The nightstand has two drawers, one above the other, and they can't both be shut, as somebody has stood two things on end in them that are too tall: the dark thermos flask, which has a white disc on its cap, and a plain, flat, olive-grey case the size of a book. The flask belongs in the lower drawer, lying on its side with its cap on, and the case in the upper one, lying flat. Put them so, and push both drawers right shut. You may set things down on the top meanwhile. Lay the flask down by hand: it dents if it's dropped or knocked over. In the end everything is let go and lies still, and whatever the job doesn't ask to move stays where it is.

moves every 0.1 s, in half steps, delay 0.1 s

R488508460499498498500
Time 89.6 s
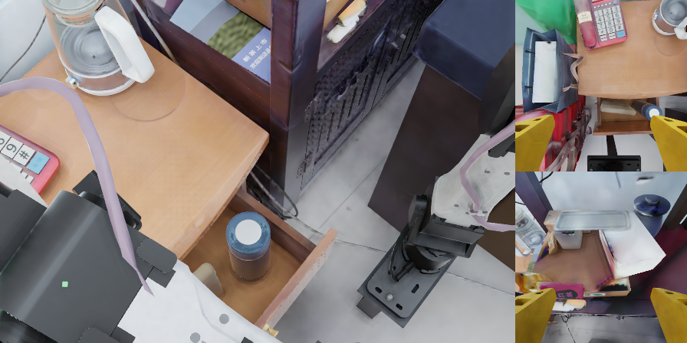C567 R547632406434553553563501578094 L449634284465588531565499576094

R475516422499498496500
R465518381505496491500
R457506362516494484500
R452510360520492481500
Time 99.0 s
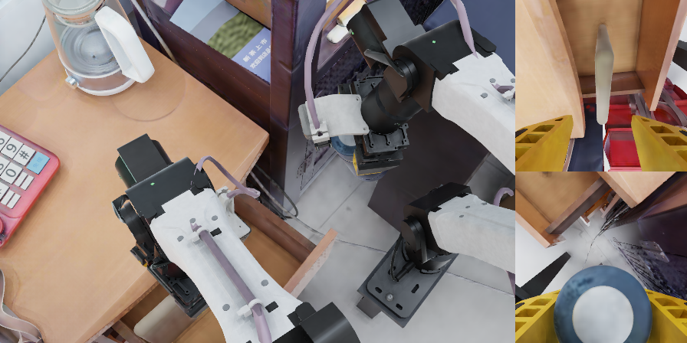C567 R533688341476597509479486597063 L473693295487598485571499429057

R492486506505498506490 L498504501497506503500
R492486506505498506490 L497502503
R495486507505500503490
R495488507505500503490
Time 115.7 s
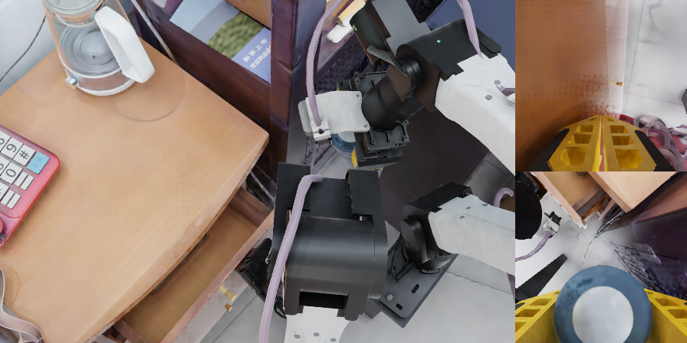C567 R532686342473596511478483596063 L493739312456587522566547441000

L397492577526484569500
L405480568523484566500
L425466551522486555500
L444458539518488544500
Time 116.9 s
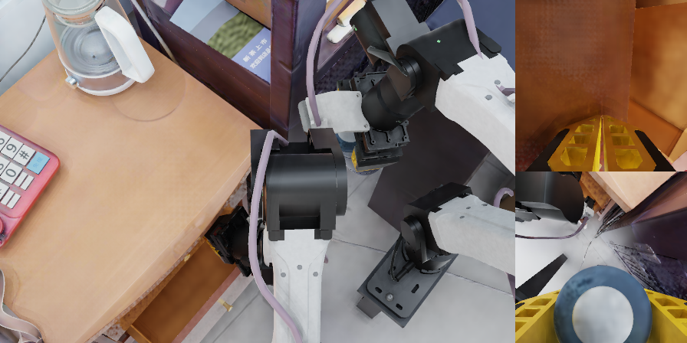C567 R532686342473596511478483596063 L476738327429562532544575451000

L465476521513486513500
L465476521515484511500
L465476521515484511500
L465476521515484511500
L481478502509488508500
L494480484505490503500
L505484465503492497500
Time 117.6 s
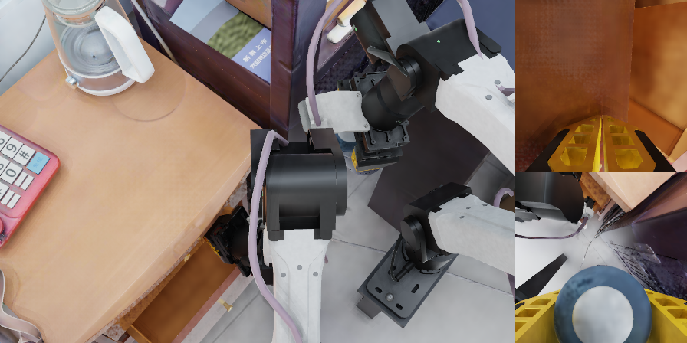C567 R532686342473596511478483596063 L476738327429563532544575452000

L516486448499492493500
L523492440496494485500
L527496442495494478500
L529504450494494471500
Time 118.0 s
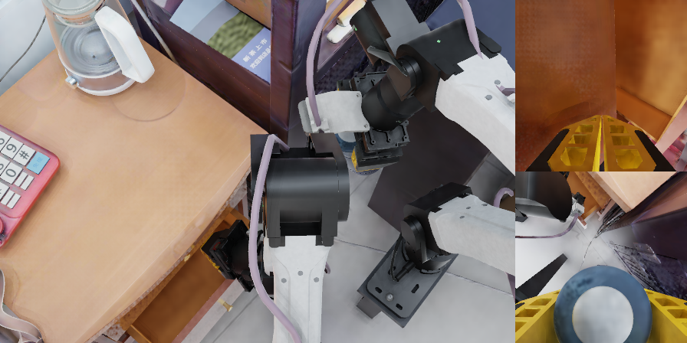C567 R532686342473596511478483596063 L477738318431568526550570449000

L529510453492494465500
L526518456489494462500
L520522455488494460500
L518530456485494460514
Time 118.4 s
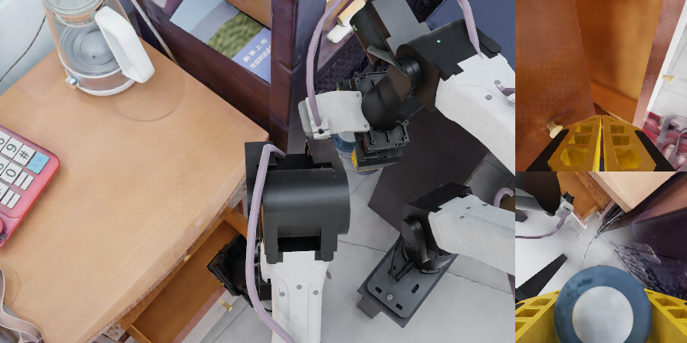C567 R532686342473596511478483596063 L480742311444581518563556446000

L518534456483496460512
L522546461483500460524
L523554468483504460516
L526550481488510466540
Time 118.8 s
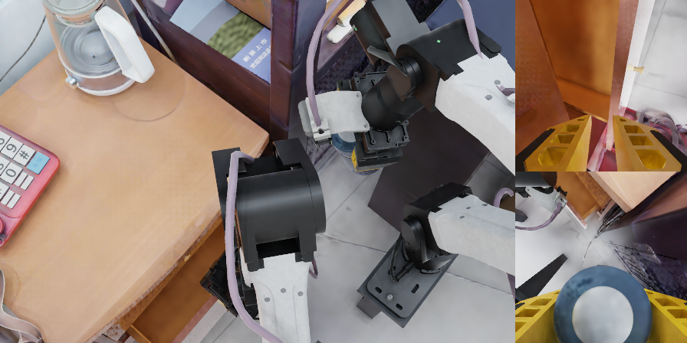C567 R532686342473596511478483596063 L481749304460591508574537445027

L529536491493514472540
L526518500499512483527
L517508504501508489509
L508506501501504494500
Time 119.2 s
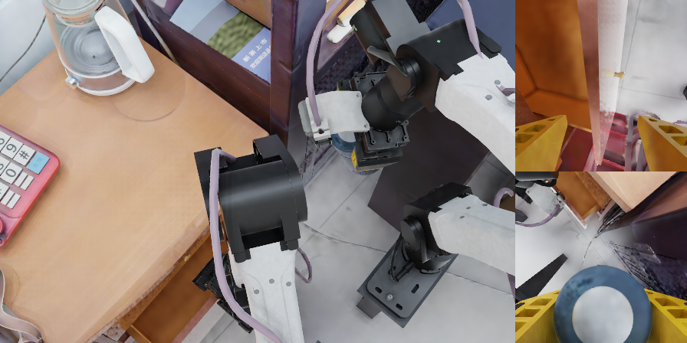C567 R532686342473596511478483596063 L484754303470595508575528440071

L506504498
L503504497
L505504496
L503502497
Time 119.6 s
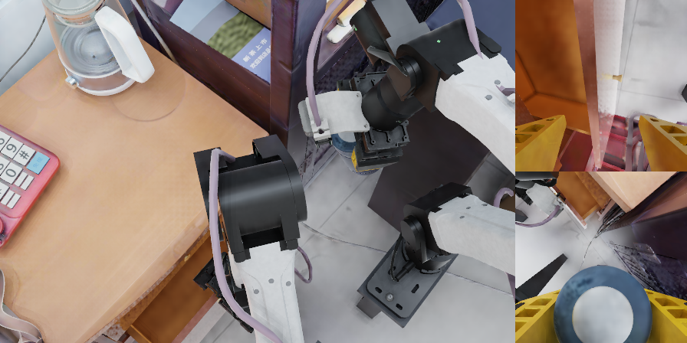C567 R532686342473596511478483596063 L484754303472596508575527440071

hold
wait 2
L498524491496498498500
L497546484492498496500
L498554481492498494500
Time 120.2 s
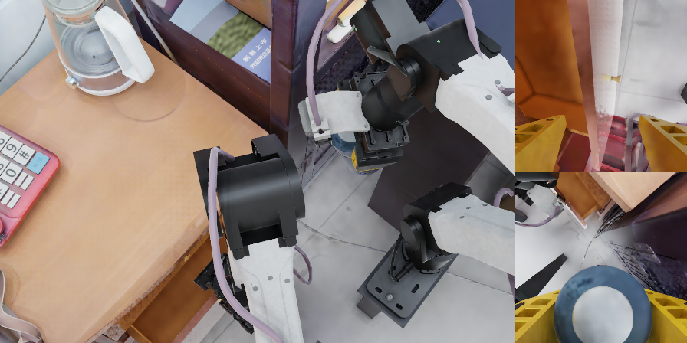C567 R532686342473596511478483596063 L484758302473596506576525440071

L501548486496500493500
L506532492501502492500
L512522493502504493500
L517510483502504490500
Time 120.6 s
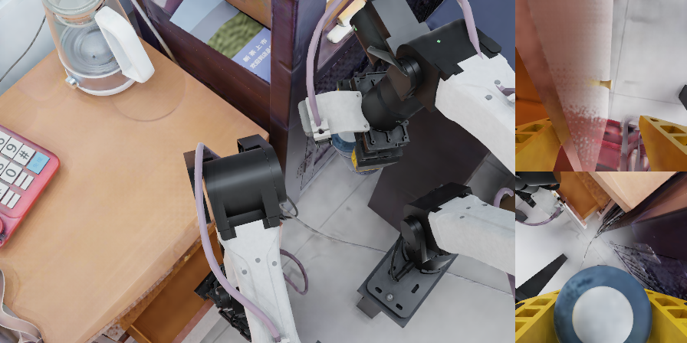C567 R532686342473596511478483596063 L485765301476597506576523439071

L524504472501504489500
L538498455499504486500
L548496445498504481500
L565494431494504471500
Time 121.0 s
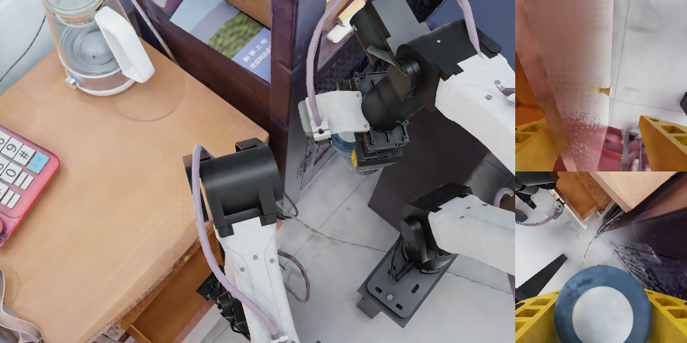C567 R532686342473596511478483596063 L486764302478597513576526440072

L582494417491504461500
L593496415487506453494
L597496420488506450494
L586498434489504455466
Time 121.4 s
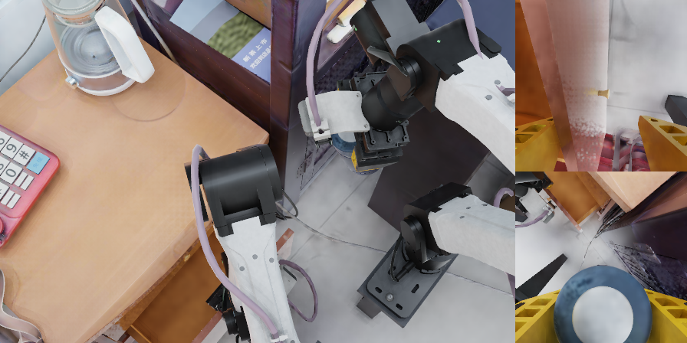C567 R532686342473596511478483596063 L493763297490598515577517439067

L581498444488504458469
L572500449489504462485
L559498452489502470500
L547498459490502475500
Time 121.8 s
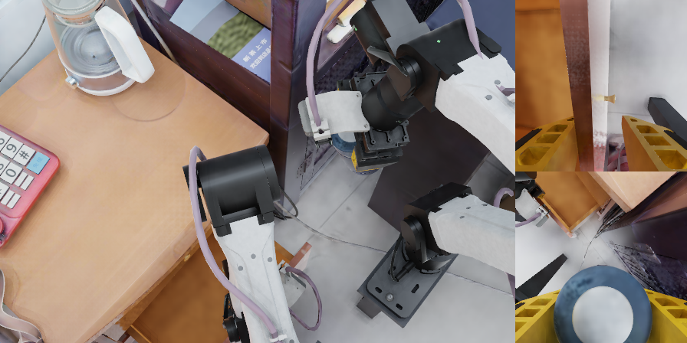C567 R532686342473596511478483596063 L498764294499599515578510438037

L541498461491502479500
L541496461491502479500
L542496463489502480500
L541496461489502480500
L539496463489502480500
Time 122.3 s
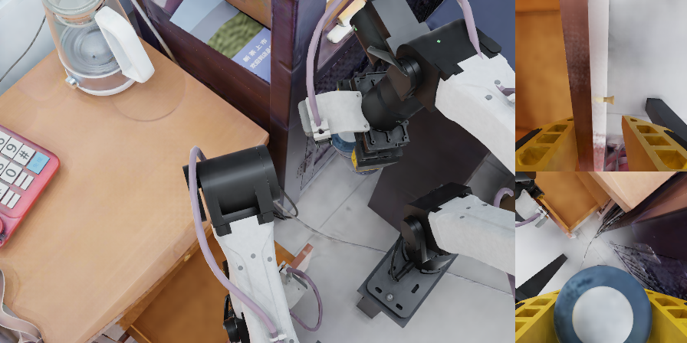C567 R532686342473596511478483596063 L499764294500599514578509438037

L538496464490502482500
L533496468492502484500
L524496472493502488500
L515498480495502494500
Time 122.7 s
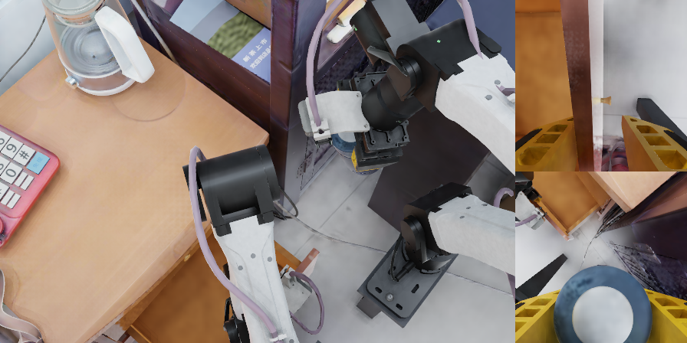C567 R532686342473596511478483596063 L502764292506599512578502438037

L507498486
L504500489
L504500489
L480470517508494504500
L453442544518486506500
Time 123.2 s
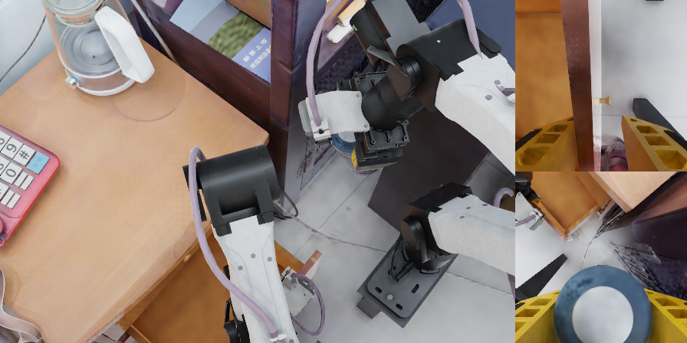C567 R532686342473596511478483596063 L503764291508599511578501438037

L437416549524484507500
L419410556526488512500
L406408562528494518500
L402404560528498521500
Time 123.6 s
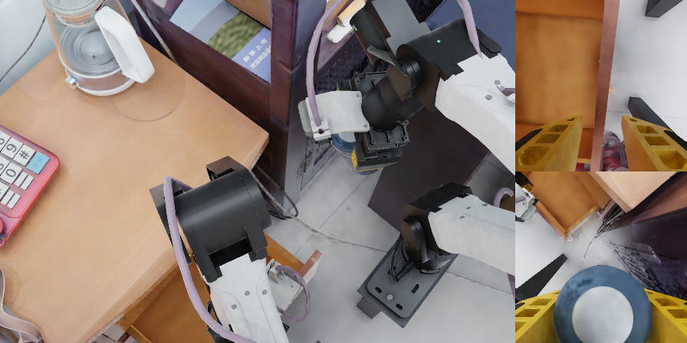C567 R532686342473596511478483596063 L497750292511598516585499447037

L400398551526498522500
L394394548529498526500
R482520468498482494490 L388386546529498528500
R465540436497466490490 L381378544530498530500
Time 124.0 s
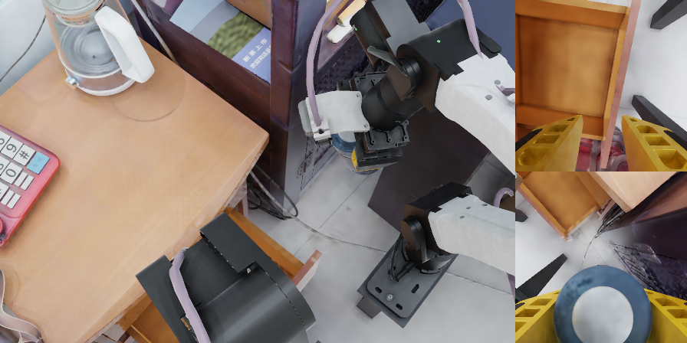C567 R532686342473596511477482596063 L490737292511597522587501451037

R460562419496464483490 L374362539531496534500
R471576423500476474490 L370352531532494536500
R475580435506486469490 L373342519532494536500
R480582441510492465490 L379336507531492534500
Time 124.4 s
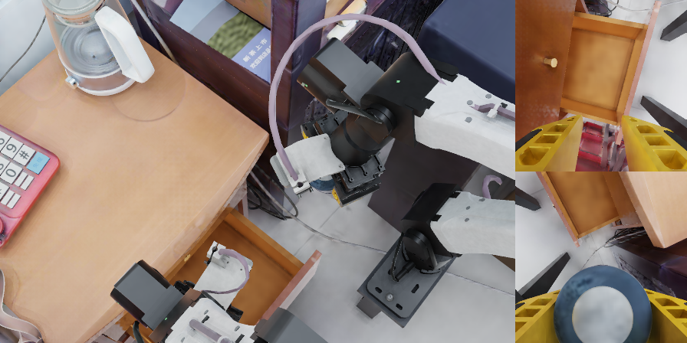C567 R522695328478598504450486585063 L478715292506594535590510459037

R480574460517506470490 L385332496529492533500
R481562477522516477490 L390330489529492533500
R487542500523526487490 L391330481531490534500
R497526513521528493490 L393330474531490534500
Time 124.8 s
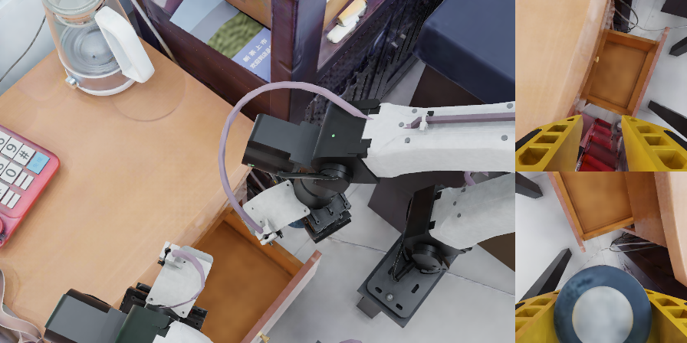C567 R515704321489599509446486583063 L466692288500588548594517470037

R506514516516522497490 L394334466532488533500
R510512512513514497490 L396340461533488530500
R515512509509508495490 L404354459536488525505
R515512506508506494490 L413364460537490524505
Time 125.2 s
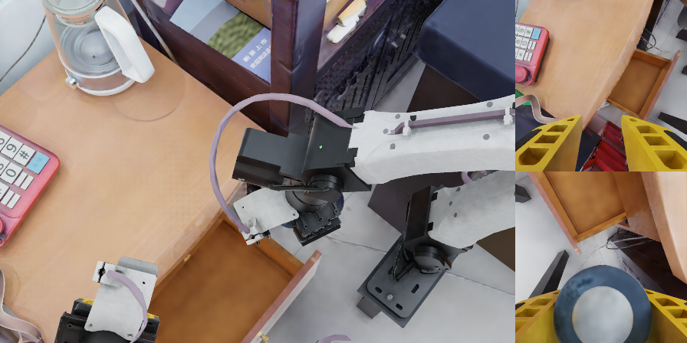C567 R514704322488598514453482587063 L455672282492579561596522483038

R515514506508504494490 L435382471536494522506
R515514506508502494490 L452396483533498522500
R514512504505502493490 L468420493523502522507
R511508504 L473438496513504523506
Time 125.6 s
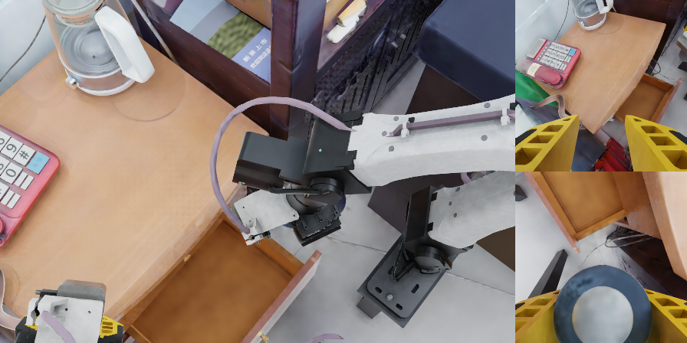C567 R515706323490598517455481587063 L449657278490562577598521495047

R506504501 L479456494503502523500
R503502500 L478468489498502523500
L479474487494500521500
L480476485491500520500
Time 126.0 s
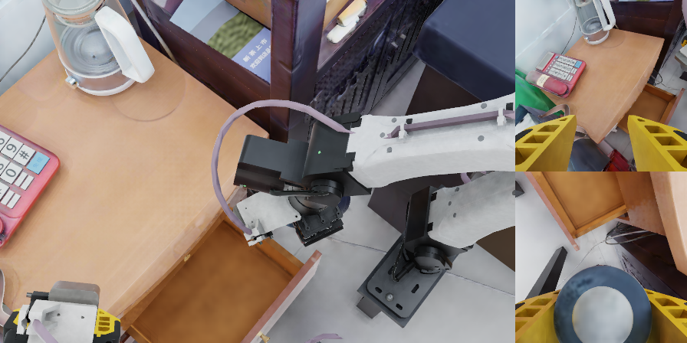C567 R516706323491598518455480587063 L449654279490558581597524495049

L480478485490498519500
L480478485488498517500
L484484487490498513500
L491490489490500510500
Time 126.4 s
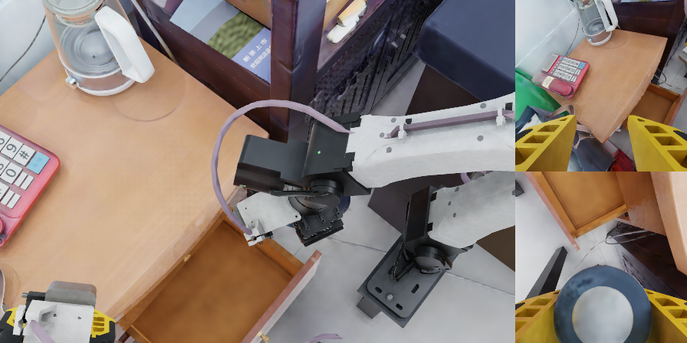C567 R516706323492598518455480587063 L447651278487558581596528495049

L495498491492500506500
L498498494494500505500
hold
hold
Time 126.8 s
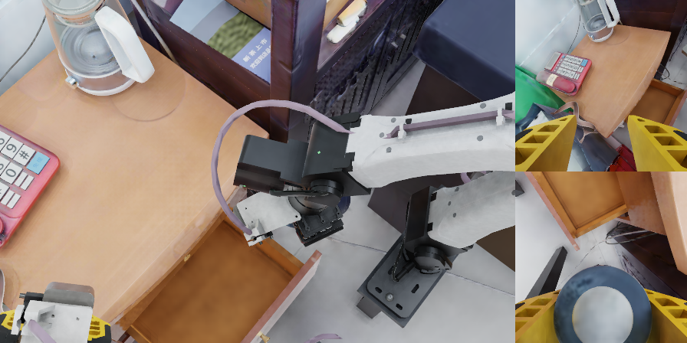C567 R516706323492598518455480587063 L447651277486560579595530494049

hold
hold
hold
R493524472501486489490
R485548445504474476490
